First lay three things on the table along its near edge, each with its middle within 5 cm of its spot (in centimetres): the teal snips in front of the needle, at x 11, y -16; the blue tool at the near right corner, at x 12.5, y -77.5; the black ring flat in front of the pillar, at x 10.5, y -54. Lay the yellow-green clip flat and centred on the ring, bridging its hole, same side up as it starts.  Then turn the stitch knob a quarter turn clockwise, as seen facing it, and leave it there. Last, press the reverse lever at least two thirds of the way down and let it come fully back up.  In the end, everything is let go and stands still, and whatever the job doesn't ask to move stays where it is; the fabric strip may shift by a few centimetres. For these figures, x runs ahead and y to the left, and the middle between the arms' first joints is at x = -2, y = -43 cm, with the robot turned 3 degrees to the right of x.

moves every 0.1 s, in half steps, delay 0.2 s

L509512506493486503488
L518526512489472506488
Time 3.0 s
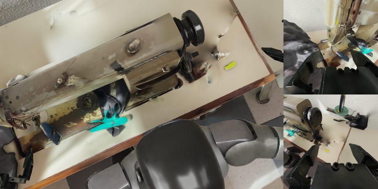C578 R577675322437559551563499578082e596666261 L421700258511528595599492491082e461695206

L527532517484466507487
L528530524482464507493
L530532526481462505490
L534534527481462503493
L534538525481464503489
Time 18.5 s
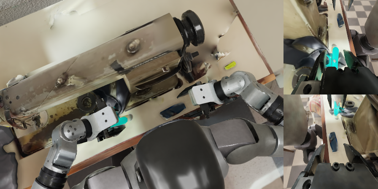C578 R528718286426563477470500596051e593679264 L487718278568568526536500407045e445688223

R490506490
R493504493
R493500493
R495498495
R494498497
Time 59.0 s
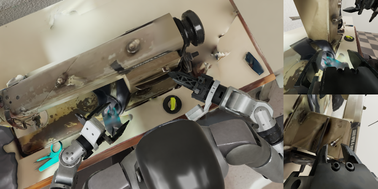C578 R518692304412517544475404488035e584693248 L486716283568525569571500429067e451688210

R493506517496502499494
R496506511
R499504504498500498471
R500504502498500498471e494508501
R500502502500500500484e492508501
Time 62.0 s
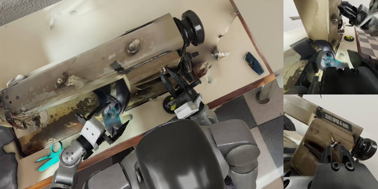C578 R514692306437460567576450542018e562702238 L486716283568525569571500429067e451688210

R496502501490498522490
R498502502490498519514
R498504500492498513511
R496502499497500506508
R494498497
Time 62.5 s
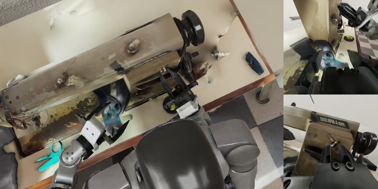C578 R514692307444455569583468546024e562703239 L486716283568525568571500429067e451688210

R493496495
R493496495
R494496497
R496496497
hold
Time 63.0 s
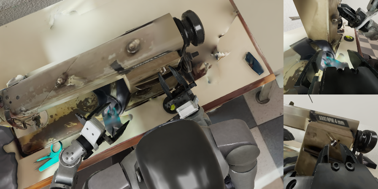C578 R514693307445455570583470546028e561703239 L486716283568525568571500429067e451688210

hold
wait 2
R504502489494486499500
R509506475487472495500
R507508475476468496492
R501508482470472496492
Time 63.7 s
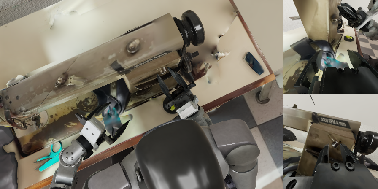C578 R514693306443455568582470549028e562703239 L486716283568525568571500429067e451688210

R492510488464476495486
R488514490461478493490
R479514492459480488492
R473516493460480484500
R462516497461484482500
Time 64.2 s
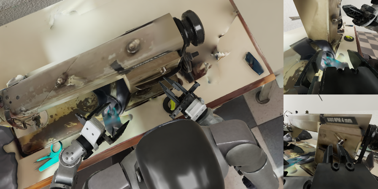C578 R512695300425473560565480573010e574697239 L486716283568525568571500429067e451688210

R458516498461486479500
R462522499467488480495
R470532498473490483495
R484544499482494488500
R494546499489498494500
